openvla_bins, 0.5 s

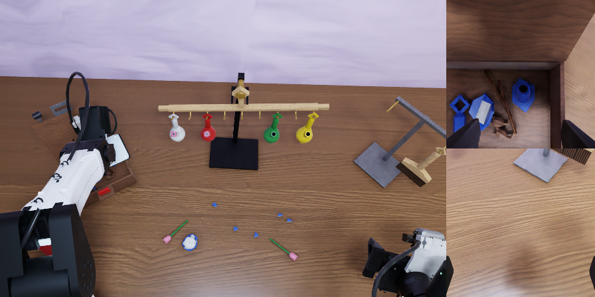R 347 203 654, 15 -37 92, 98 20 -8, 96. L -306 16 848, -28 2 96, 87 -42 26, 62. Camera 849, 2 -47 -88

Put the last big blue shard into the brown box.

128 128 128 128 128 128 254 169 160 107 106 138 120 166
